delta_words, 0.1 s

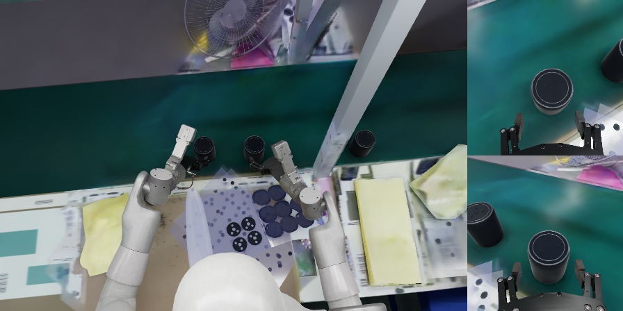R 72 1197 519, -49 41 77, 84 0 54, 71. L -149 1194 515, 26 71 66, 93 0 -36, 70. Camera 1293, -2 92 40, 100 2 0

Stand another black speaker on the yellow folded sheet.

R left 2 down 2 away 2 tipaway 0 L right 5 down 4 away 5 tipaway 0 open 1
